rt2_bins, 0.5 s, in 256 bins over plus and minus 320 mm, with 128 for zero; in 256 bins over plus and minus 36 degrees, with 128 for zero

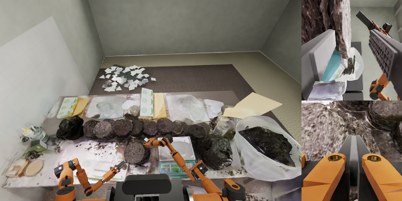R 521 64 254, 41 50 -76, 76 -65 -1, 0. L 355 240 215, 64 -77 2, 0 2 100, 41. Camera -60 -20 1447, 69 0 -73, -3 -100 -3

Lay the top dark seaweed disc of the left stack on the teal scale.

0 128 128 128 128 128 128 255 131 132 123 132 129 98 104
